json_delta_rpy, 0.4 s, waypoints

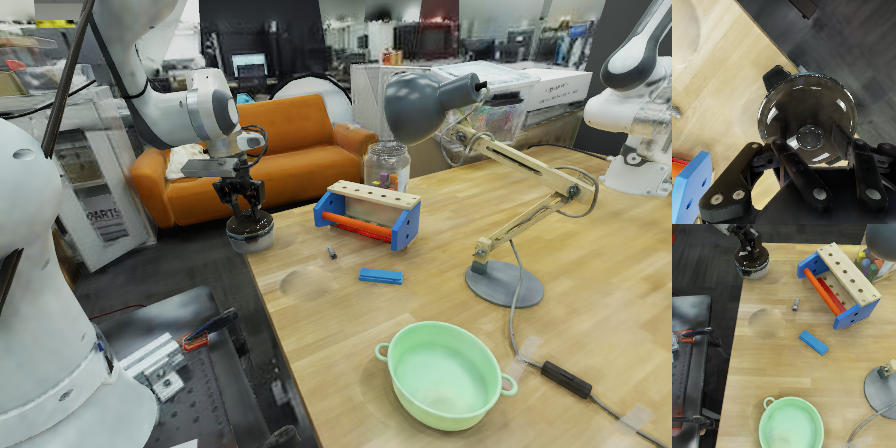R 332 413 90, 7 -2 -100, -63 78 -6, 56. Camera 165 -338 455, 44 75 -49, 85 -53 -5

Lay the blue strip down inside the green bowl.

{"arm": {"position": {"x": 3.6, "y": -6.3, "z": 35.4}, "rotation": {"roll": 0.1, "pitch": -0.4, "yaw": -4.2}}}
